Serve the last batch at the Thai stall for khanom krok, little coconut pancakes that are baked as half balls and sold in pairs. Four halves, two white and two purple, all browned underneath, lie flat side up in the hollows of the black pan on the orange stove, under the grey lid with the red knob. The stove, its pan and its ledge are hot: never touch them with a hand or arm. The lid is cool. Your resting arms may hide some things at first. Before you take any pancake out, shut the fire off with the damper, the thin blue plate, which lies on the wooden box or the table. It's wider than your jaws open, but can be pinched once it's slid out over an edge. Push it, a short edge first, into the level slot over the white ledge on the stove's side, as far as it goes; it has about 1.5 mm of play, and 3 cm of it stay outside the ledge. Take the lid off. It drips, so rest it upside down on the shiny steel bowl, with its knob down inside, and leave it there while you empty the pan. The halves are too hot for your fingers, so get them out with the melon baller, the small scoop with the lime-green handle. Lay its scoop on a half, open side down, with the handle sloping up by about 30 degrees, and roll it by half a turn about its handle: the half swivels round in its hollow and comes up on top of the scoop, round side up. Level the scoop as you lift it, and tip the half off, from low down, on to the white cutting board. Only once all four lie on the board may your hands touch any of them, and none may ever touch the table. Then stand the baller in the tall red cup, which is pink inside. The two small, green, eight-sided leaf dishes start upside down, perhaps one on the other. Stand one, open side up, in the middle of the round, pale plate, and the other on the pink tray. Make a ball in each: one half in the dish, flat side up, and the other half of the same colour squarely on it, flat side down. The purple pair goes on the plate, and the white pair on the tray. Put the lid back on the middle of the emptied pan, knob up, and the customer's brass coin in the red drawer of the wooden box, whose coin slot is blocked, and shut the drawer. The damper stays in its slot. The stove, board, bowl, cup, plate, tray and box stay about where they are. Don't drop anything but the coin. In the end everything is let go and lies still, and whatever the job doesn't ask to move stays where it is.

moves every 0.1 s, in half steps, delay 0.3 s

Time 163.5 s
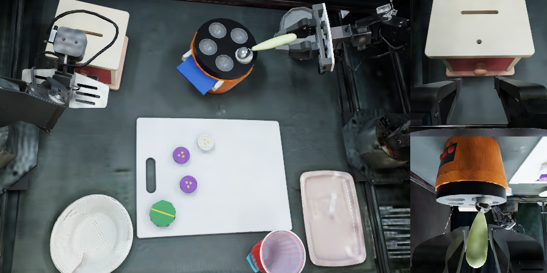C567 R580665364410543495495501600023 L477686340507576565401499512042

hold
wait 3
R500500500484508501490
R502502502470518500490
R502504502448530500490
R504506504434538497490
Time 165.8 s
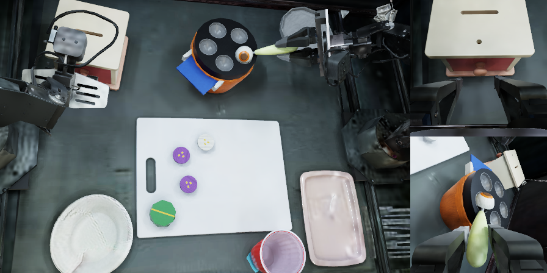C567 R585672363416555502540563434023 L477686340507576565401499512042

R497486494430540498490
R494484498442536497490
R494484498450530498490
R494484498466520499490
R494484501478514500490
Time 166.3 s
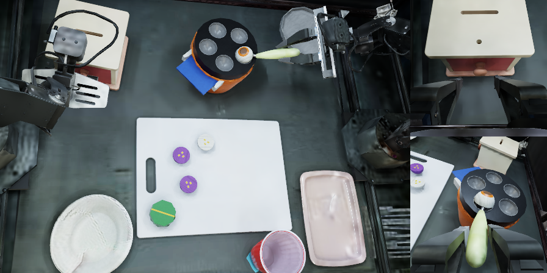C567 R585671361418557497515517403023 L477686340507576565401499512042

R498472502489506517490
R500458502495502532490
R504458502495502540490
R504464502495502542490
R502476502496502528490
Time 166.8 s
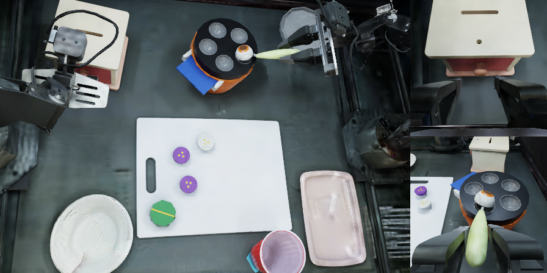C567 R585668360414551495506500400023 L477686340507576565401499512042

R500490502495504514490
R498496500496502504490
hold
hold
hold
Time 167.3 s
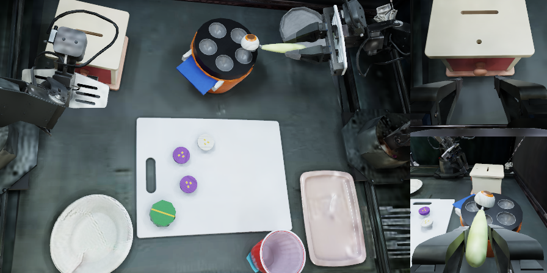C567 R585663360406535495505500400023 L477686340507576565401499512042

R495510467498500498490
R491522437
R488528407500498496490
R486532397500498494490
R489534395500498494490
R489536395499500494490
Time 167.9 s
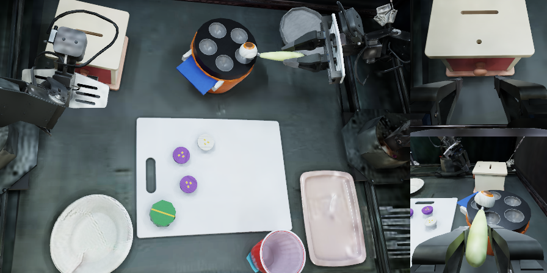C567 R584667352407536495505499400023 L477686340507576565401499512042

R492532405499500494490
R493530415499500494490
R494528427497502494490
R494526431495502494490
R495528433495502494490
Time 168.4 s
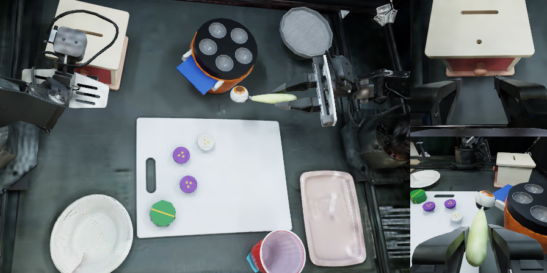C567 R581673330409540494506500400023 L477686340507576565401499512042

R497526438495502494490
R497528436495502494490
R495530433495502494490
R492532423495502494490
R489532415497502494490
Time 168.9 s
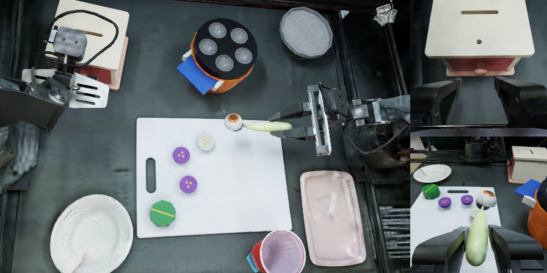C567 R580678316410543494507500400023 L477686340507576565401499512042

R486534427
R489542443498500498490
R488536471
R491532483
R493516491
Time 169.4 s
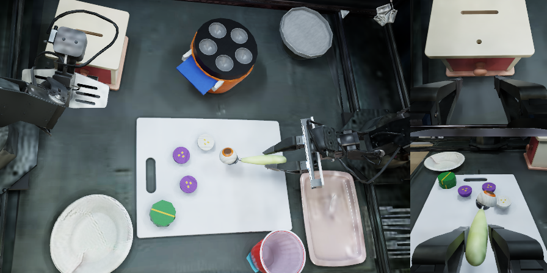C567 R579688301413549494505498400023 L477686340507576565401499512042

R495502492
R497496490
R497496492
R497496492
R497494492
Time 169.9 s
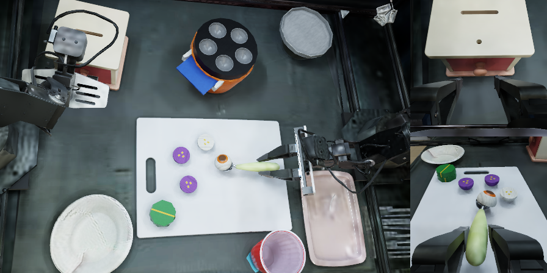C567 R578693300413549495504498400023 L477686340507576565401499512042

R497494492
R497494492
R497494492
R497494492
R497494492
R497494492
R497494492
R497502486496498502490
R499510482494500501490
R500514478492500499490
R500514476492498499490
R498512476494498501490
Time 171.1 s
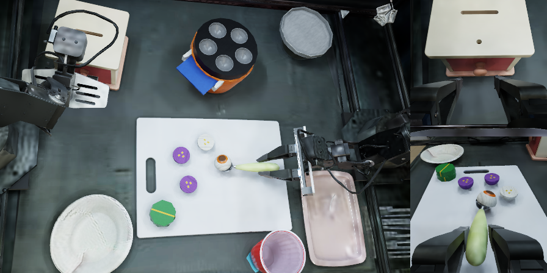C567 R578694299413549495503496400023 L477686340507576565401499512042

R496508478496498502490
R496500480476504500490
R495494484456512494490
R493490487446518494490
R493486493444520493490
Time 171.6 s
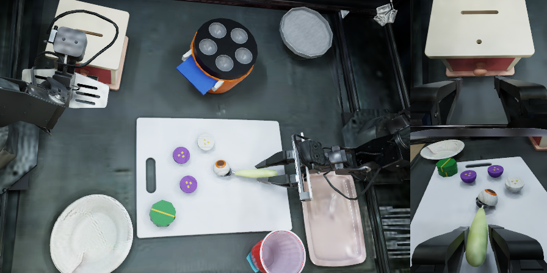C567 R579698296414550493500486401023 L477686340507576565401499512042

R493482493448518494490
R493482493454516494490
R495486494474508498490
R495488492492500501490
R501490486
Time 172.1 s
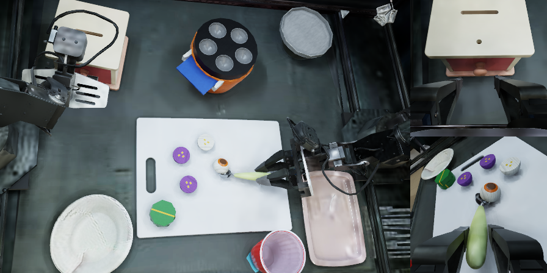C567 R578697295416552486481447417023 L477686340507576565401499512042

R506490480
R510490475
R514490471
R517488469500496504490
R519488469
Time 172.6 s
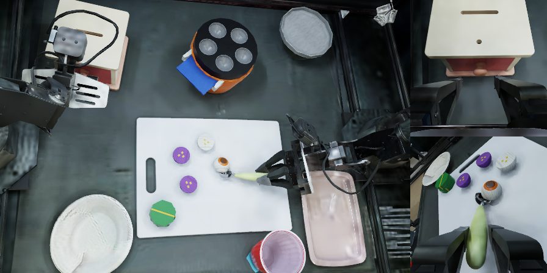C567 R579697294416552486478444420023 L477686340507576565401499512042

R519490469
R518490471
R516474481506494500490
R511458487512490499490
R505446488514490499490
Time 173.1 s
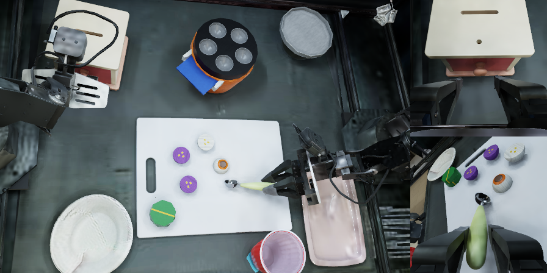C567 R582696288416552486479444420023 L477686340507576565401499512042

R501442486512490499490
R497458484504494500490
R497474486
R497486488
R495486488
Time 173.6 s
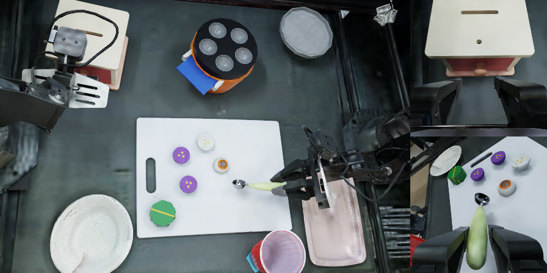C567 R584689288418556487481453414023 L477686340507576565401499512042

R495484488502496504490
R495486490502494504490
R495486490500496504490
R493486489500496506490
R493486489500496504490
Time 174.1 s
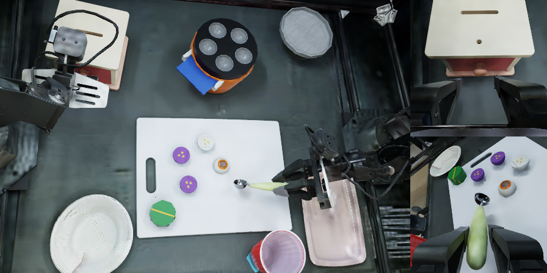C567 R585688288418556488481453414023 L477686340507576565401499512042

R493486491500496504490
R495488490
R495486490500496506490
R495486490500496506490
R495488494
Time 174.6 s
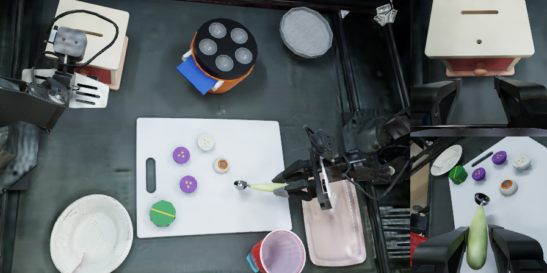C567 R585688287418556487481453414023 L477686340507576565401499512042

R497490492
R497490492
R497490494
R497492494
R497492494
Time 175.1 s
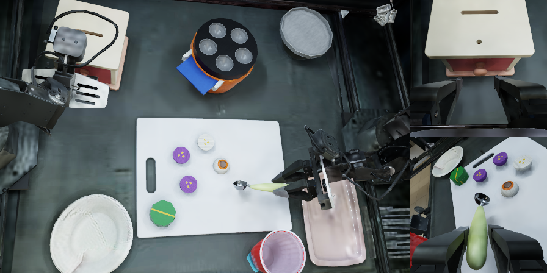C567 R584688287418555487482452414023 L477686340507576565401499512042

R497490492
R497490494
R497492494
R497492492
R497490492
R497446492500492504490 L513472483496508502525
R499402488498490504490 L525446468492516505525
R501366458485460507490 L556462426483534509514
R506354430475432506490 L579492396477548512500
R504372426480426502490 L593512375475558514500
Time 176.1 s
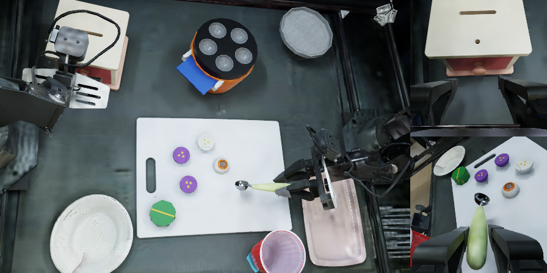C567 R585682287418556485485455412023 L479682338508578563401497517065

R508418450504440494490 L563510417481538508500
R516432449525430488490 L565510415481536508500
R516440447544420484490 L578512400479544512500
R512446449552416476490 L595516375475556514500
R512460453560422473490 L597516370473558514500
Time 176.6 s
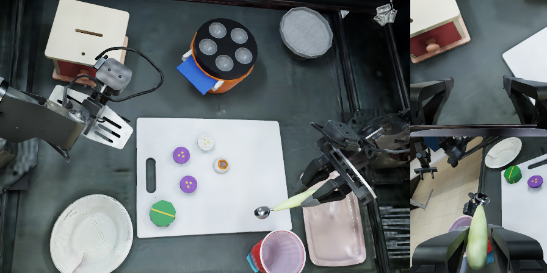C567 R587660273438556446524447418023 L494683318518587545413492549067

R512466453564426473490 L597514372471556514500
R512476453572432474490 L583512388473546510500
R512480457578436476490 L572508406477538508500
R509484461578448480490 L547514440486522503500
R507490462576460484490 L529522466490510499500
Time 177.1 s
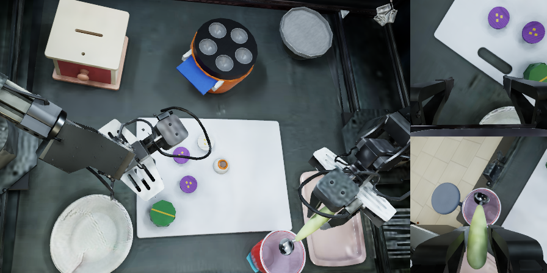C567 R590653263487589457562473426023 L513688292518596519444494583067

R504490472559474491490 L515512483494504496500
R504492480545482496490 L511500491496502496500
R501486492524492500490 L506492495
R498484498510498503490 L504492494
R496482500 L506490495
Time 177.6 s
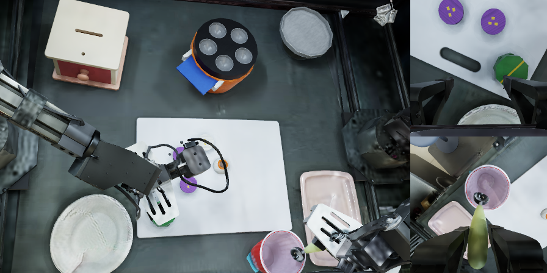C567 R592654255508600506580497440022 L519693285517598512453497588067

R498484500 L506490495
R498482500 L506490495
R500482500 L506490495
R500482500 L506490495
R498482500 L504490496
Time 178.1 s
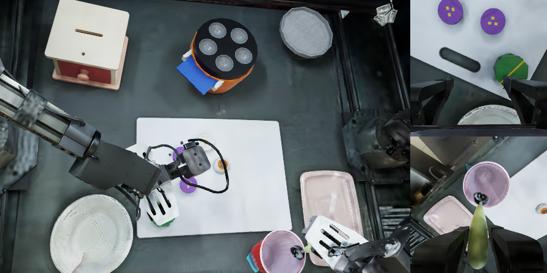C567 R592654255508599511580500441022 L519693284517598512453497588067

R498482500 L504490496
R498482500 L504490498
R498482500 L504490498
R498482500 L504490498
R500486498 L504490498
R502488498 L504490498
R504490498 L504492498
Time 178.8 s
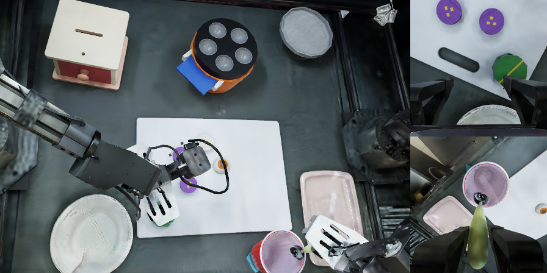C567 R592654255507599511580500441022 L519693284517598511454498589067

R504490498 L502496498
R502492500
R502492500
R502492500
R502492500
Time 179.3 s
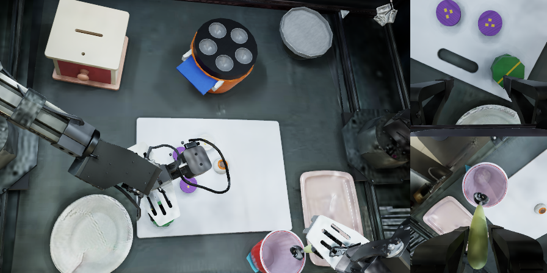C567 R591653255507599511580501440022 L520692284519598511454499589067

R502492500
R502492500
R504492500
R502494500
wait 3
R496530496 L516508479
R493560493 L532516456
R489588491 L541526443500502500500
R489602493 L541532443
